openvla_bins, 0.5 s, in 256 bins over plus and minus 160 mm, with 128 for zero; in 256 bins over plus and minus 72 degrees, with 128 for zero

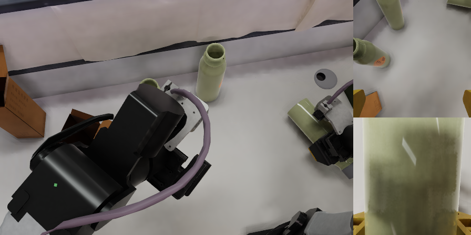R 346 57 801, -26 14 96, 81 -52 29, 56. L -9 39 545, 35 -12 93, 77 60 -21, 93. Camera 802, 0 -34 -94

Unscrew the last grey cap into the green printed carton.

95 127 96 134 152 71 41 128 128 128 128 128 128 255
